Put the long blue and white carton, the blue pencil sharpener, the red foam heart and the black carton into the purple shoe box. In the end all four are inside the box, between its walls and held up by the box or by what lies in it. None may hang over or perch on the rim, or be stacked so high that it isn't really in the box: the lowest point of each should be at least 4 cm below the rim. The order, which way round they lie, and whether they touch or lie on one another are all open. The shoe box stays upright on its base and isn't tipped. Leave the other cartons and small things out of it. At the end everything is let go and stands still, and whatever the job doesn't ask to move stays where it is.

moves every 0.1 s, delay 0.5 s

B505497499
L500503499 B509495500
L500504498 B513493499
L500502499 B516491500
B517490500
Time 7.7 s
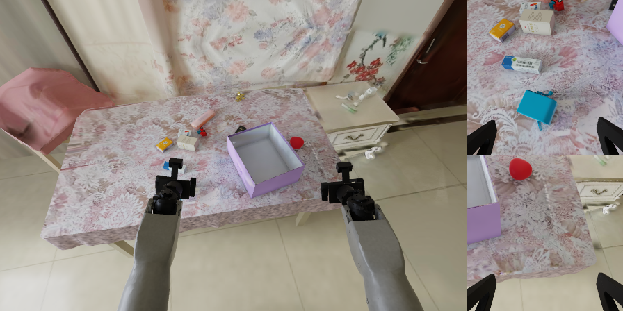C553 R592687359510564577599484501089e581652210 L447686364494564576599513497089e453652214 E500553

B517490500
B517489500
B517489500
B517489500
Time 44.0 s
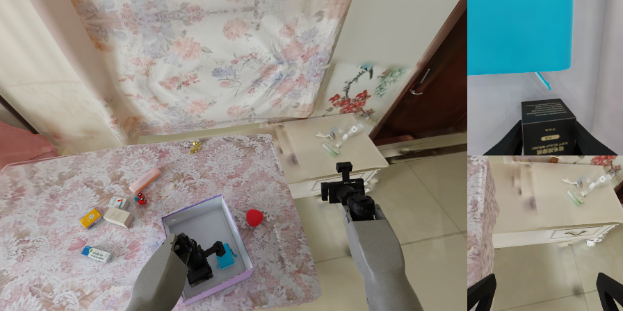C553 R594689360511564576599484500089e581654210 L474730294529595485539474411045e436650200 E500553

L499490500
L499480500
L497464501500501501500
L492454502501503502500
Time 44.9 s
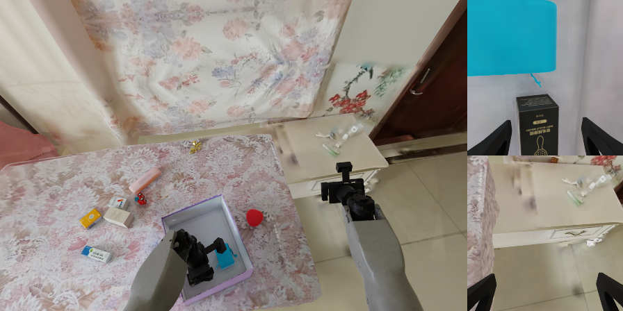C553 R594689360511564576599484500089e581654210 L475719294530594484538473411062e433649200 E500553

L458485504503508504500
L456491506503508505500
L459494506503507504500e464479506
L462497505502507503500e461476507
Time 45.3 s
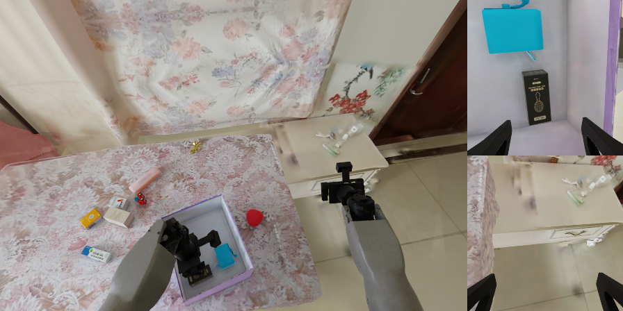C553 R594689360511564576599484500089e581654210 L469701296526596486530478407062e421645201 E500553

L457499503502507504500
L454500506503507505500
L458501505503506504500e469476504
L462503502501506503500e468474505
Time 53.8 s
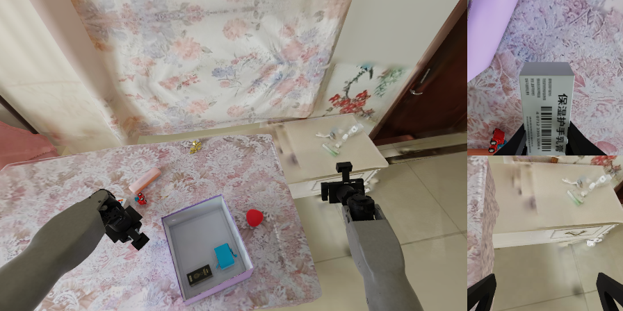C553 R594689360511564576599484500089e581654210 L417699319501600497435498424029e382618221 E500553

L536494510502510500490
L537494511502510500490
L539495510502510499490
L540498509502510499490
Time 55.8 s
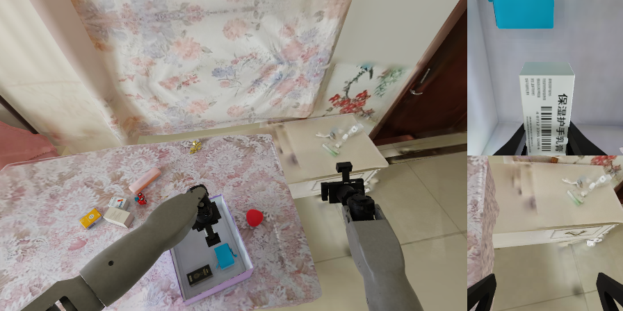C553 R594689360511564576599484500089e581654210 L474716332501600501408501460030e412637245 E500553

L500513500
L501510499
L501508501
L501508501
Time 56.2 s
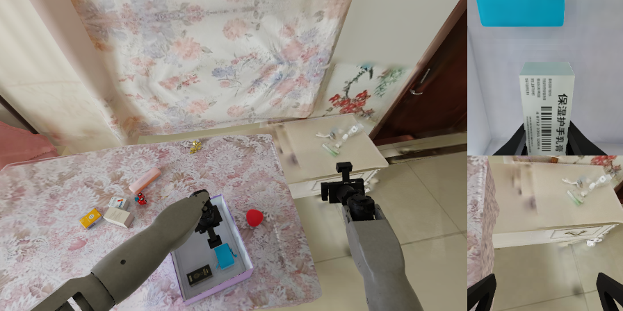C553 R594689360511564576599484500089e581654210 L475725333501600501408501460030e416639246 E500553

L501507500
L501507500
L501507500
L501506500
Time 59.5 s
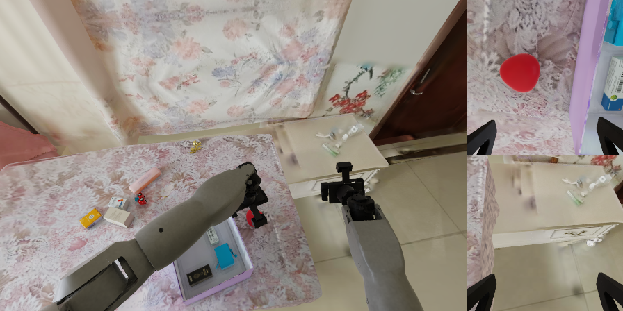C553 R594689360511564576599484500089e581654210 L511699340500600499409500459089e433637265 E500553

L502515503
L501510504
L503507503
L503506502
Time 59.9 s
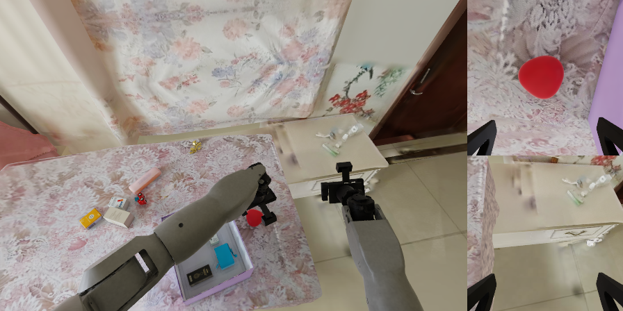C553 R594689360511564576599484500089e581654210 L520706343501600500409501458089e442638268 E500553

L502507501
L501507500
L501507500
L501508500
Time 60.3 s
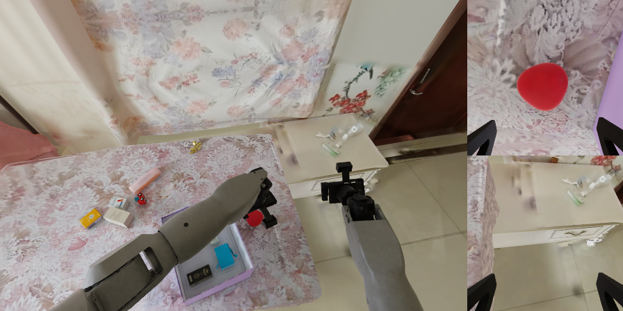C553 R594689360511564576599484500089e581654210 L520711344501600500410501457089e443638269 E500553

L501505500
L500502499
hold
hold
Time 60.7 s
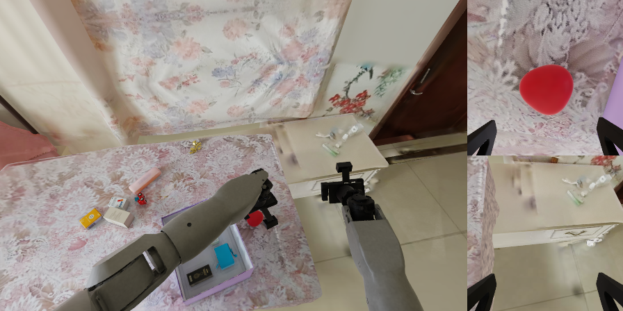C553 R594689360511564576599484500089e581654210 L521714344501600500410501457089e445638269 E500553

hold
L500506500500499501500
L499513501
L500522501
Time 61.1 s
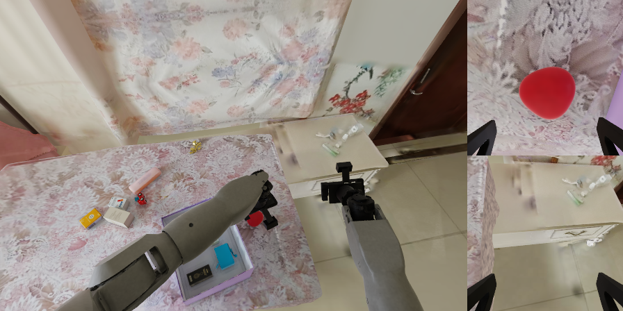C553 R594689360511564576599484500089e581654210 L521715344501600500410501457089e446638269 E500553

L500525500
L500520500
L501516499
L501514500
L501513499
L500509499
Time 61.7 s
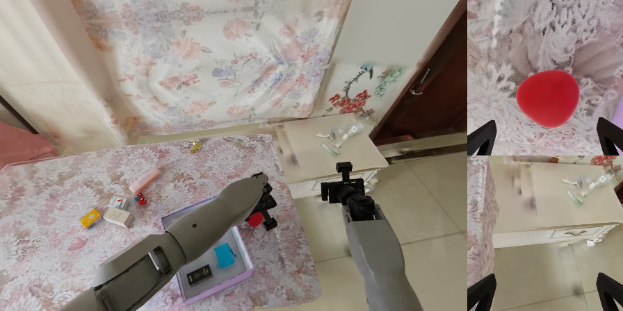C553 R594689360511564576599484500089e581654210 L521722345500600500410500457089e448638269 E500553

L500507500
L501507500
L501508499
L501505500
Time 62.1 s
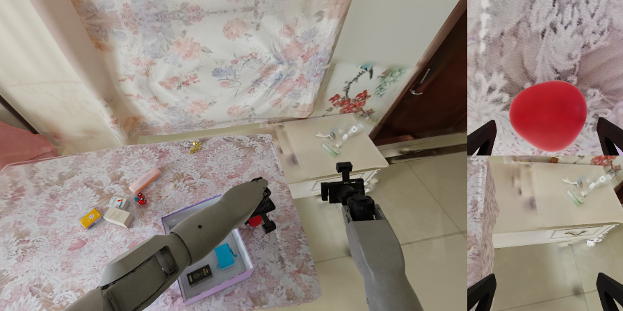C553 R594689360511564576599484500089e581654210 L521728345500600500410500456089e451639269 E500553

L501504500
L501505500
L501504500501499500494
L501503500501499500494
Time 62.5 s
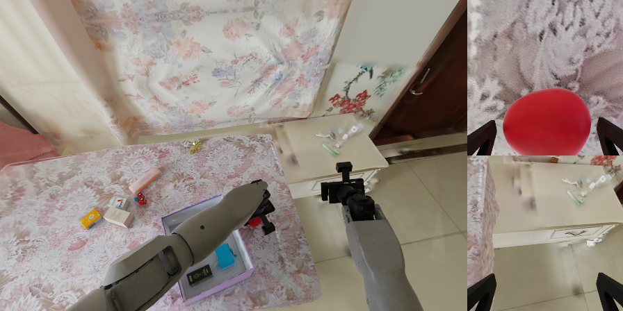C553 R594689360511564576599484500089e581654210 L521731345500600500410500456089e452639269 E500553

L500502500500500500489
L500501500500500500489
L501501499500500500489
L501500499500500500489
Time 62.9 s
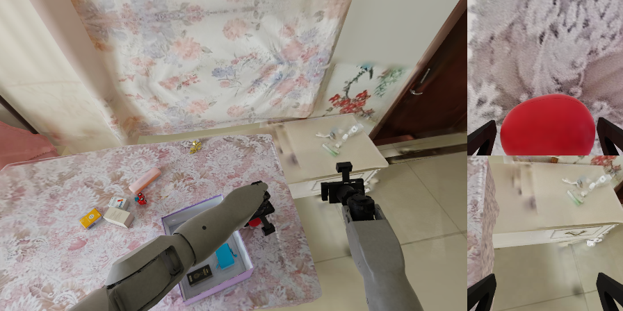C553 R594689360511564576599484500089e581654210 L521733345500600500410500456088e453639269 E500553

L501500500500500500489
L501500500500500500489
L501500500500500500489
L501500499500500500494
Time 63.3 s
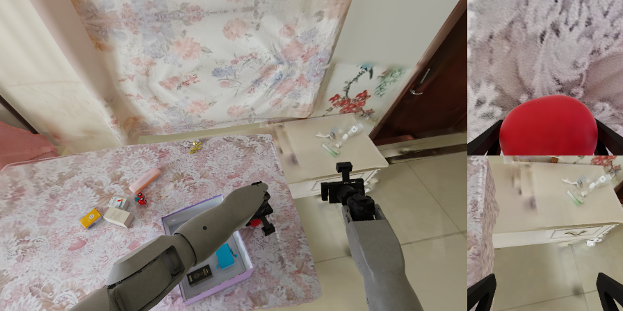C553 R594689360511564576599484500089e581654210 L521733345500600501410500456071e453639269 E500553

L501500499500500500494
L500500500500500500494
L500491500500500500505
L500481500
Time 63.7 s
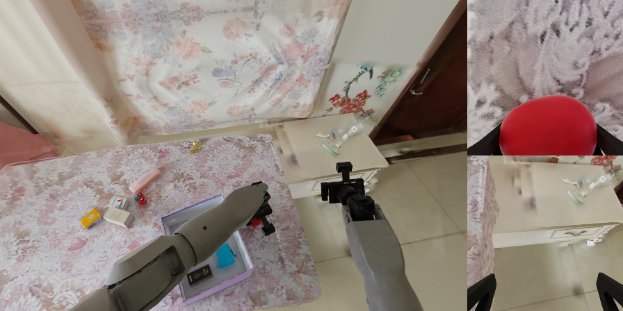C553 R594689360511564576599484500089e581654210 L521733345500600501410500456065e453639269 E500553

L498466500
L494456500
L487451501501496499500
L483451499501492500500
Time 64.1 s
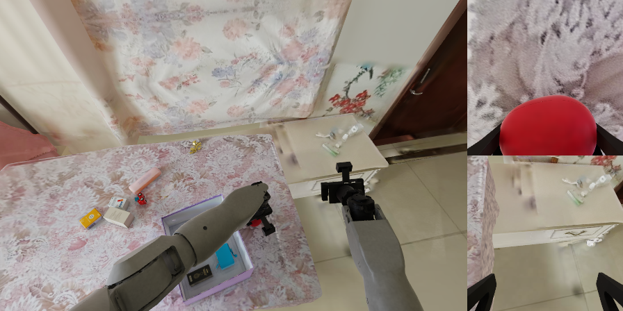C553 R594689360511564576599484500089e581654210 L521733345499600500410500456065e452639269 E500553

L480456496500487500500
L479462492500483500500
L475472489500481500500
L471479487500481500500
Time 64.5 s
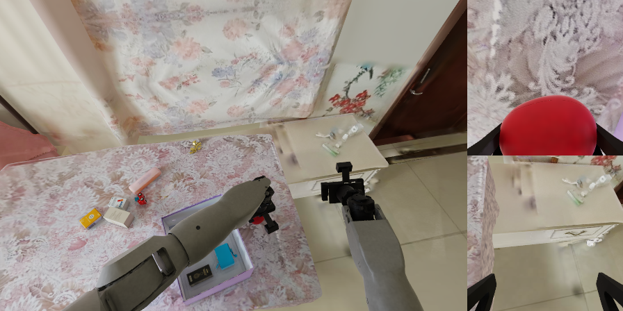C553 R594689360511564576599484500089e581654210 L521717344500600501410500456065e447639268 E500553

L467487486499481500500e466495488
L464491485499481500500e464493488
L460494486500481501500
L460494489501481501500
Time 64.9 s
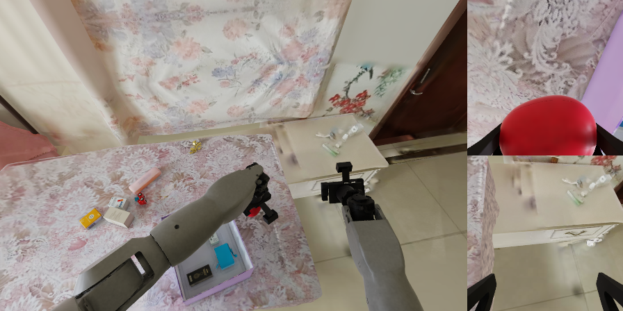C553 R594689360511564576599484500089e581654210 L515702343500600501420501440065e438638266 E500553

L463499485499481500500
L463503482499482500500e468493481
L464505482499482500500e467491482
L460504485500481501500
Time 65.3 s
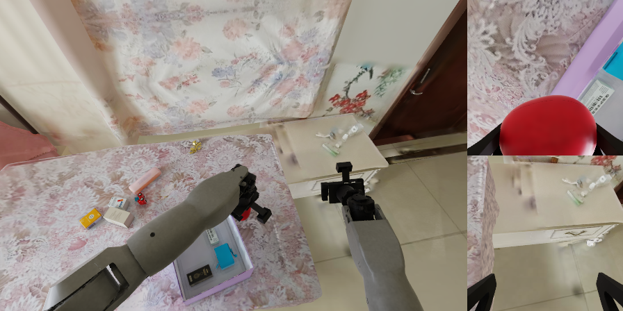C553 R594689360511564576599484500089e581654210 L502695338500600501442501419065e426637260 E500553

L460502489500480501500
L463504485500481500500
L465509481499482500500e477494475
L465511480498482500500e480495474
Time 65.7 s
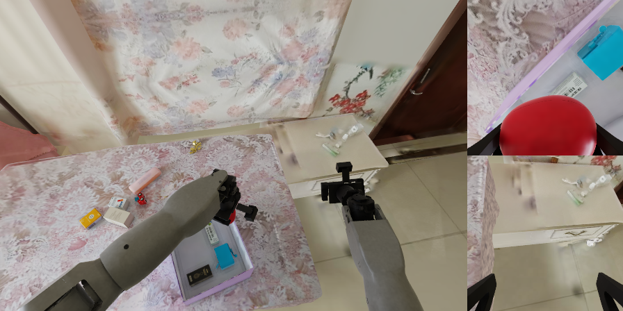C553 R594689360511564576599484500089e581654210 L490696331501600499464500407065e416636252 E500553

L464513484499483501500
L466515488500485501500
L474523486499490500500
L480530486499493500500
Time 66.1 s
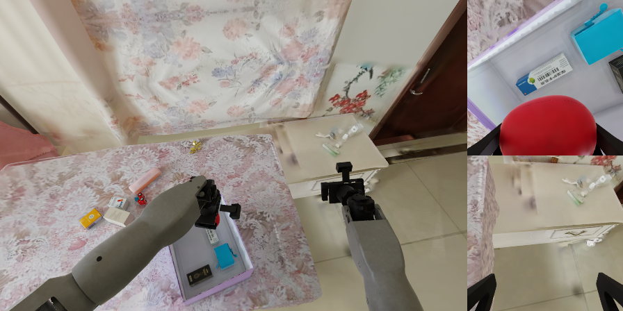C553 R594689360511564576599484500089e581654210 L476697328501600501491501400065e407634244 E500553

L484534489499496501500e512512479
L490536492e518514483
L498536495
L502535493
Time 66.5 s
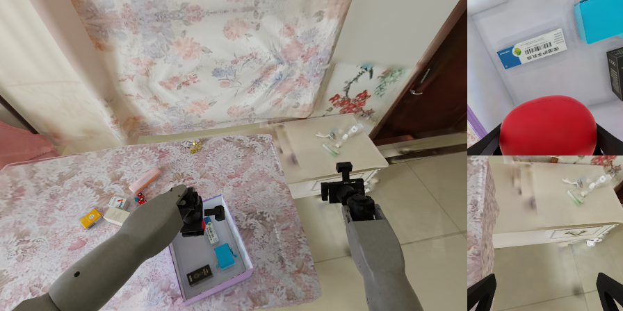C553 R594689360511564576599484500089e581654210 L465701325501600502509502400065e403634236 E500553

L500522497
L500517498
L500517499e512507496
L501516499e514508496
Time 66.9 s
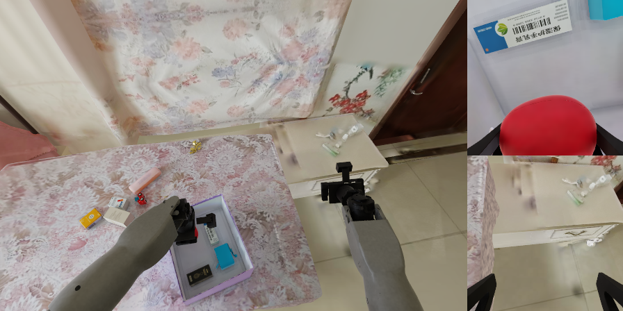C553 R594689360511564576599484500089e581654210 L459713322499600502514502401065e406637229 E500553

L502512499
L501510498
L499508500
L499508500
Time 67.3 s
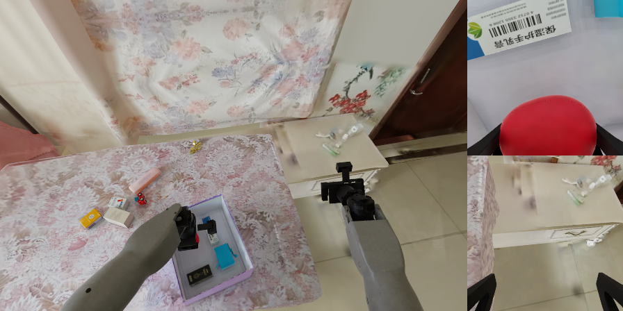C553 R594689360511564576599484500089e581654210 L459724321500600501514501401065e410640228 E500553

L500506501
L500506501
L500506501
L500504500
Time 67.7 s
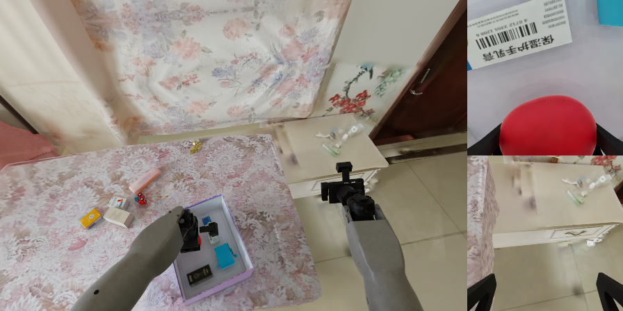C553 R594689360511564576599484500089e581654210 L459728321500600501514501401065e414642227 E500553

L500503500500500499524
L500502500500500499524
L500501500500499500516
Le505502498
